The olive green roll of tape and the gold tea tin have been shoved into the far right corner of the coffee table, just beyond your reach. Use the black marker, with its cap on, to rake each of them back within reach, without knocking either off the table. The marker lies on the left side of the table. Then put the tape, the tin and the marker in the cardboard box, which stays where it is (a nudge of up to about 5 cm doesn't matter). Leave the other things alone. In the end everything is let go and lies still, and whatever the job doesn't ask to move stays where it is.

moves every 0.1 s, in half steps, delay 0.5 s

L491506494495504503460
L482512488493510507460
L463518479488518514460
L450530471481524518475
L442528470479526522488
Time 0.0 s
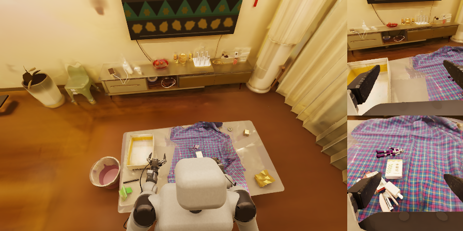C552 R568827389486560579598500518101e599771239 L463785384511527596599497490101e431759223

L442530470479526522495
L443530471479526522500
L442532470479524522500
L443530471479524522500
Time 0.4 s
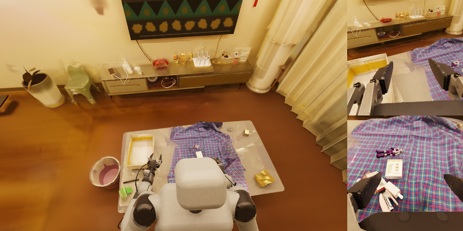C552 R568827389486560579598500518101e599771239 L459789381518534592598502480057e423753223

L445532470479526522500
L445530470481526521500
L442532470479526522500
L442532470479526522500
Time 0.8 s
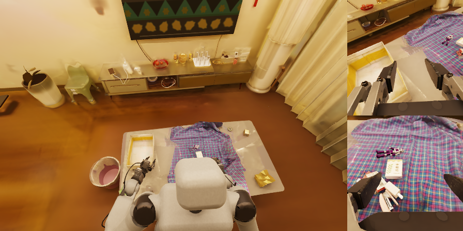C552 R568827389486560579598500518101e599771239 L449795375529551581591511460049e407739226

L442530473479526522500
L443532471478524521500
L444530473478524521500
L443532471481526521500
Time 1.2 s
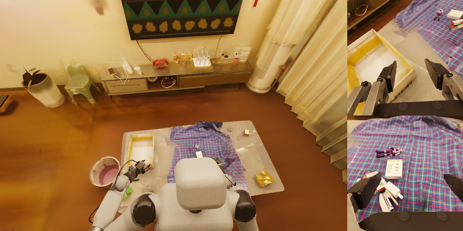C552 R568827389486560579598500518101e599771239 L440801368535567565579516441049e396727232

L442532470481526521500
L445542470479524519500
L448546478481522518500
L451556478482520515500
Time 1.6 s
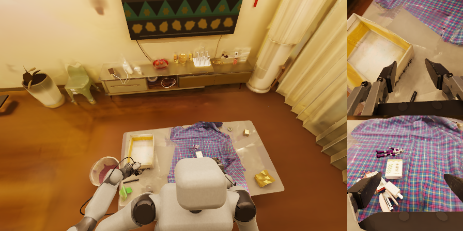C552 R568827389486560579598500518101e599771239 L430807362535581546563516424049e388717241

L455560481483518514500
L459566483486514512500
L462568485488512511500
L461570483488512511500
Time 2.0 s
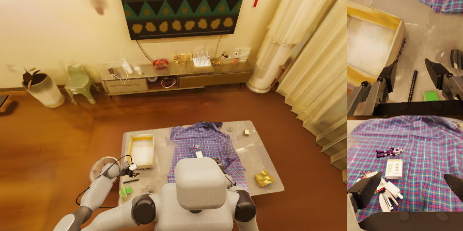C552 R568827389486560579598500518101e599771239 L419814356530591528546512412049e382709253

L465564485488510511500
L475546486490506507500
L482538488493506505500
L483536493495506503500
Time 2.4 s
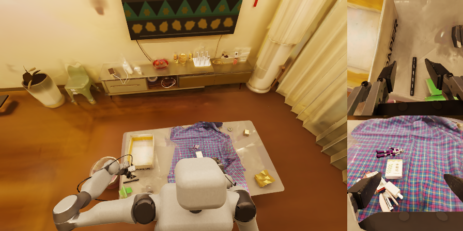C552 R568827389486560579598500518101e599771239 L412826354525596516534508406049e379700270

L484532494495504503500
L485526496496502505500
L489520498498504504500
L494512499
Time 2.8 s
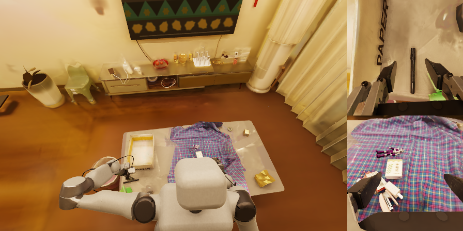C552 R568827389486560579598500518101e599771239 L407837352520597509527503404049e379693288

L494510502
L494512502498502501500
L493514500
L493514500497502502500
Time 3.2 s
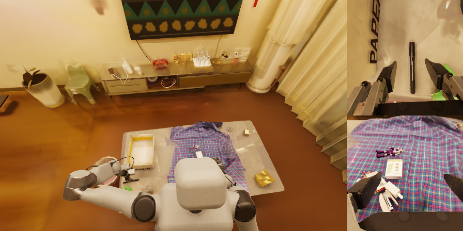C552 R568827389486560579598500518101e599771239 L404842351518598506524501403049e381693296

L494512499
L497506502
hold
hold
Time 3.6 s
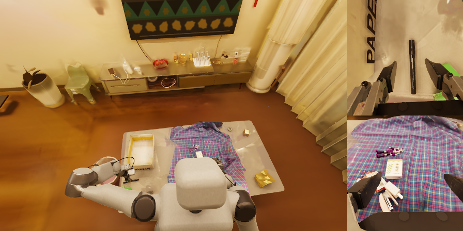C552 R568827389486560579598500518101e599771239 L403845351518598505523501403049e382694300

hold
hold
L493502493501502502492
L485504486500504500492
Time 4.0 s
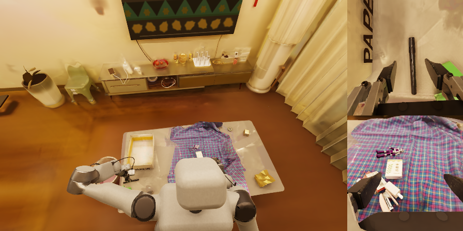C552 R568827389486560579598500518101e599771239 L402847351517599503522499403049e382694302

L491524484500502500494
L496544491
L506550491
L505546497
L500528497
L499512496
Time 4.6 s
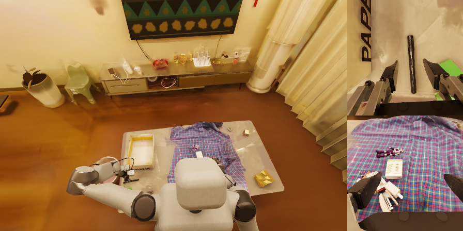C552 R568827389486560579598500518101e599771239 L401848350517599504521500402042e382695303

L499504498500500500460
L500500500500502500460
L498500501500500500471
L498500501500500500488
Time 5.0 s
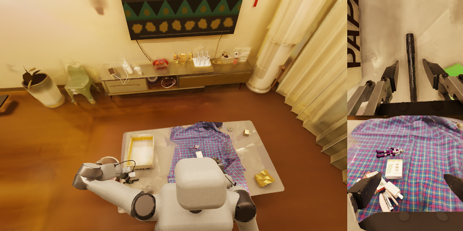C552 R568827389486560579598500518101e599771239 L402856350517599504521500402041e385699309

L500500500500500500488
L500500500500500500488
L500482500
L502464499
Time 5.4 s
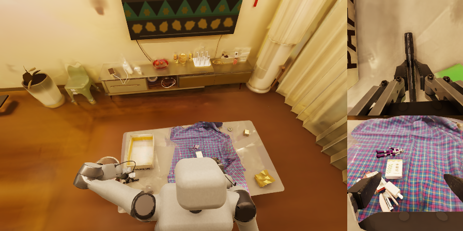C552 R568827389486560579598500518101e599771239 L402857349516599504520500402013e385699309

L517436503500494497490
L533416506501488494490
L554412514503482490490
L568416516502480489490e484480425
L571418514502480489490e488494423
L569416515502478489490
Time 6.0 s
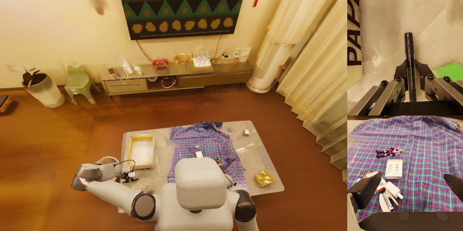C552 R568827389486560579598500518101e599771239 L402852349516599503521500402013e383697305

L564426514502480489490
L558436516503484490490
L540454511504490495490
L527470510504494495490
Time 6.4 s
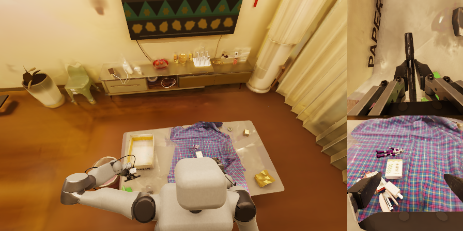C552 R568827389486560579598500518101e599771239 L411836350520598505534498406013e380692290

L513486505
L505494504
hold
hold
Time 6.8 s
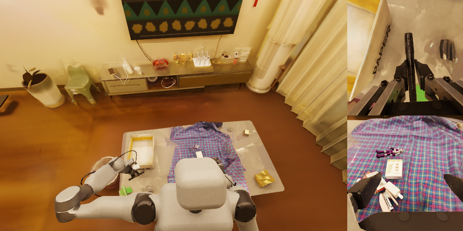C552 R568827389486560579598500518101e599771239 L422823352525596509546496411013e378696276

hold
R498500501500500500460 L517494510500496500490
R497498502501500502460 L530492518500492497490
R493496505501500502460 L546490524499488496490
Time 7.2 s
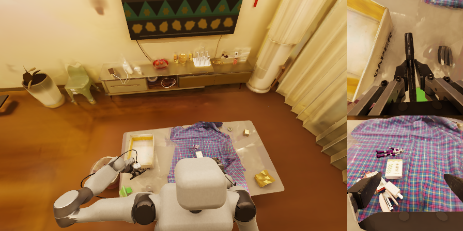C552 R568827389486560579598500518101e599771239 L424820353526596510548496412013e378698272

R492496506502500503477e519496509 L554492528498484494490
R487494509503498505489e522496511 L561488531500486493490
R484494509503496505500 L560490529501486494490
R481490511505498507500 L560490529499486496490
R482490513505498507500 L561488531498486494490e513474564
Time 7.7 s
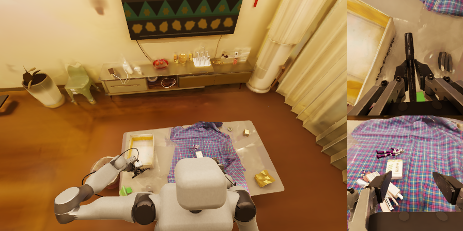C552 R568827389486560579598500518066e599771239 L428818356527595512552496415013e378695276

R479490512505498507500 L560490534500484493490e516474565
R482490513505498507500 L557492533501484494490
R479492512505498507500e511502512 L558496530500486493490
R482492513505500507500e511502512 L561494535500486493490
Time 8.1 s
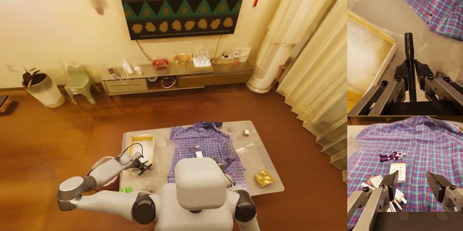C552 R565825391483557580598503519050e601771241 L442815364531594516563493423013e380689289

R482492513505498507500 L558496537499484496490e525488563
R482490513505498507500 L559496539501484494490e529488565
R482490513506498505500 L558498537501486494490
R479490512506498508500 L556500539500486493490
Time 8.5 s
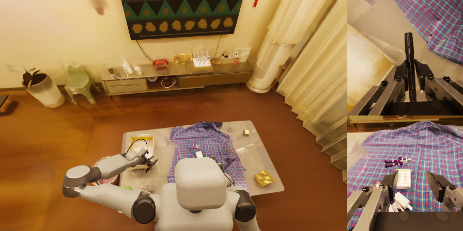C552 R562823393480554582598507520050e601772242 L452813371533592520571490430013e383686300

R479492512505498507500 L557500543500486493490
R482492513505498507500 L555502544501484494490
R480490514505498507500 L555504544501484494490
R482492513505500507500 L556504541500484493490
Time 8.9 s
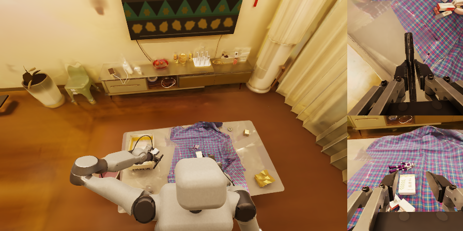C552 R559821396477550584597510521050e602772244 L465812379534591524579486440013e387684312

R479490512506498508500e506504513 L555504544501484494490
R479492512505498507500e510502515 L555502544501484494490
R484492511503498505500 L557502543500484493490
R479490512505498507500 L554502545500484493490
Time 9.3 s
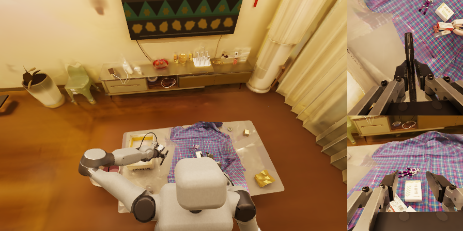C552 R555819398473546585596514523050e600773245 L476811388536589529584482449013e393686323

R482490513505498507500 L554504545501484494490
R480492514505498507500 L554504545501484494490
R482492515505498507500 L557504543501484494490
R482494515505498507500 L555502547501484494490
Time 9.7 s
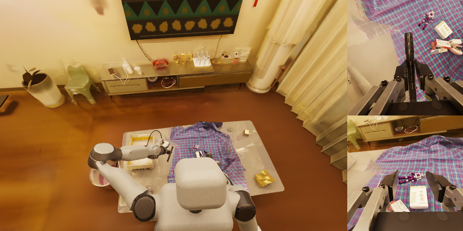C552 R552817400470541586595517524050e601774248 L488812396536587533589478460013e400689333

R484496516503500505500e507506520 L557502546500484493490
R483498517503500505500e508504521 L555502547501482492490
R483498517 L554502545503482493490
R485500518502498503500 L554504543501484494490
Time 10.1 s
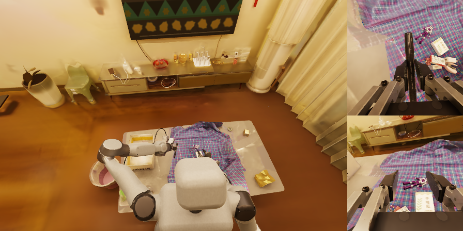C552 R548815403468537587594521526050e600776250 L499812405536585537592474471013e408694341

R485500520 L557502546500484493490
R488504521502500503500 L555502547500482493490
R488504518 L552502546501482494490e560512529
R491506516e508504521 L549504542501486494490e557508526
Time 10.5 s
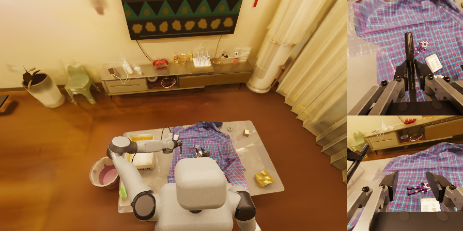C552 R545814406466533588593523527050e600777253 L511812415535583542593469482013e416699348

R494502512e514500520 L531502530500492497490
R496502508 L520504525500492497490
R496502505 L522502524500490497490
R496502505 L524502520500492497490
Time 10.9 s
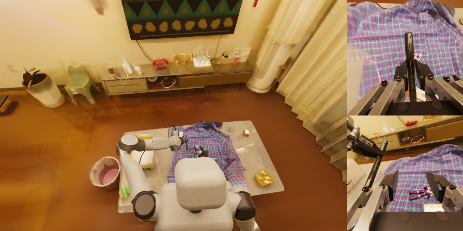C552 R543814410465531588593525528050e598778257 L522812423534582547593465494013e426703354

R498502504 L519502516500494497490
R498502504 L512504514
L507504510500496500490
R497500502e511498509 L506502508
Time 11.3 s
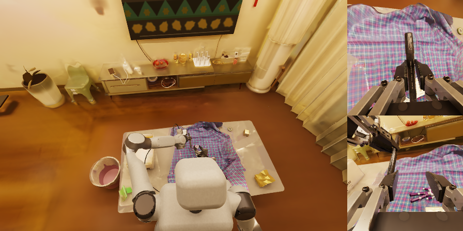C552 R541815412465531588593525528050e599779259 L529812429533581549592462500013e434705357

R497500502e513498508 L509502509499496498490
L510502510
R500500503 L510502510500496500490
L506502505e504518499
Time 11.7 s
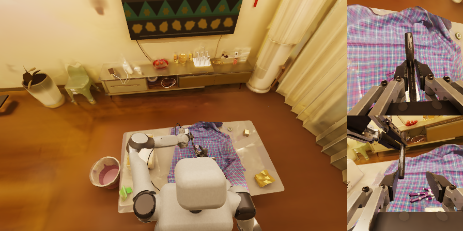C552 R541815412465531588593525528050e599779260 L533812432533580551592461503013e438707359

L504502502e498516497
L498504501
L494502502
L496502501
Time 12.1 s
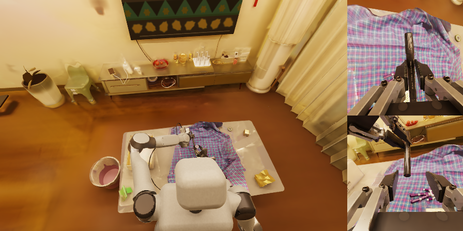C552 R541815413465531588593525528050e600779261 L535812434532580551591460505013e440708359

hold
hold
hold
hold
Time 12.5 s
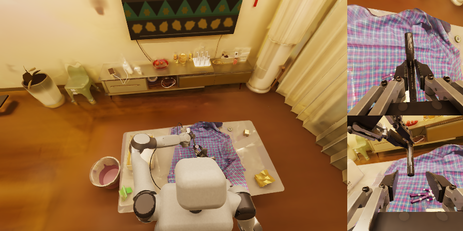C552 R541815413465531588593525528050e601779261 L536812434532580551591460506013e441710359

R492506510500498500495
R486510522500498500495
R484510526
R482510523
R489508512500500500460
R495502503500500500460
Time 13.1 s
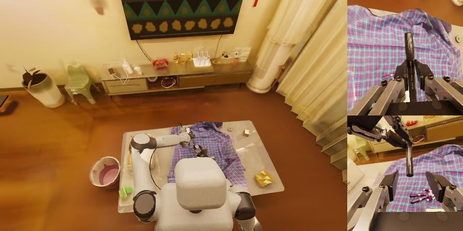C552 R541815413465531588593525528049e600779262 L536813434531580551591460506013e441710359

R500500500500500500468
R499500498500500500487
R499500498500500500489
R500500500500500500489e508498504
